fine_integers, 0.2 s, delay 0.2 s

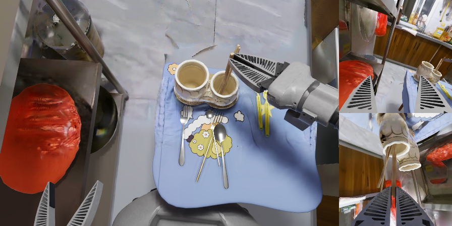R 649 -83 232, 55 76 -36, -76 63 16, 10. L 333 257 230, 92 -1 -38, 11 -95 30, 119. Camera 374 3 857, 22 9 -97, 9 -99 -7
64920,-8296,23184,-7555,18625,7338,957,33256,25726,23003,24337,3890,16257,11908

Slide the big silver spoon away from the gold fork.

64341,-9276,24181,-7496,18789,7209,2510,33256,25726,23003,24337,3890,16257,11909
